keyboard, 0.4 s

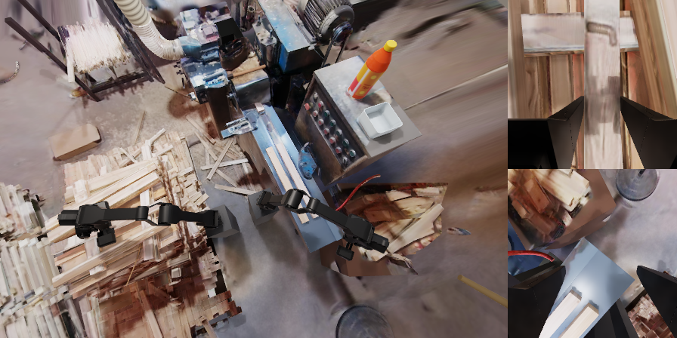R 429 966 -7, 21 97 -11, -45 -1 -89, 86. L -651 947 42, -34 93 -16, -41 0 91, 38. Camera 1140, 1 95 32, 100 -1 0

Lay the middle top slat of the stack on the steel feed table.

L> d1 r9 w1 x38
